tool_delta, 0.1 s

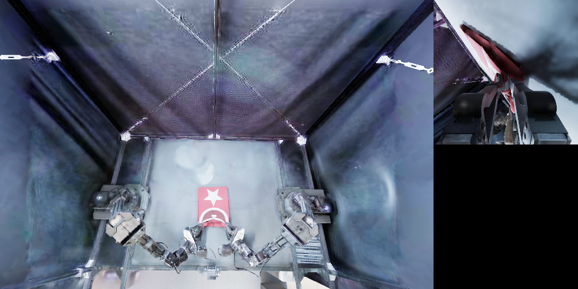R 78 1107 59, -56 44 71, -19 76 -62, 11. L -52 1103 57, 56 44 70, -19 -75 63, 10. Camera 1140, 2 90 44, 100 -3 0

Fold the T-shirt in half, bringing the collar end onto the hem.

R500500500500500500489 L500503502499500500490
